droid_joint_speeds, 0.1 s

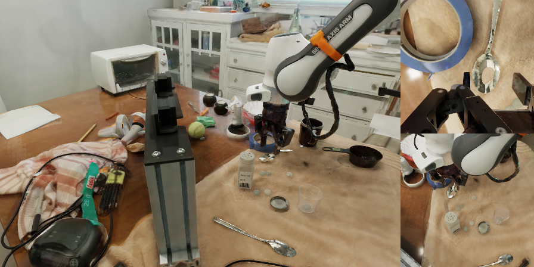R joints -9 20 -4 -125 1 145 -80, 542 -130 50, -1 0 -100, -91 41 1, 55. Camera 380 542 491, 46 -73 -51, -85 -53 -1

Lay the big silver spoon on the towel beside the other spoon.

[-0.01, 0.10, 0.01, 0.01, 0.00, 0.10, -0.03, 0.38]
